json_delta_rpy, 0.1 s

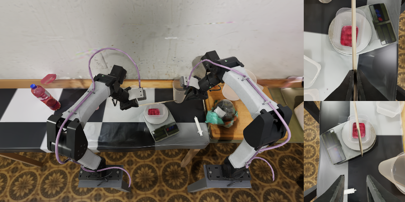R 307 -113 238, -1 57 -82, 100 0 -2, 28. L 292 135 184, 7 -50 -86, -99 -14 1, 4. Camera -120 44 883, 53 2 -85, 0 -100 -2

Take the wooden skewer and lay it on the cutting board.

{"right": {"grip": 0.30}, "left": {"position": {"x": 2.5, "y": -21.6, "z": 6.7}, "rotation": {"roll": -0.1, "pitch": -0.3, "yaw": -2.2}, "grip": 0.00}}
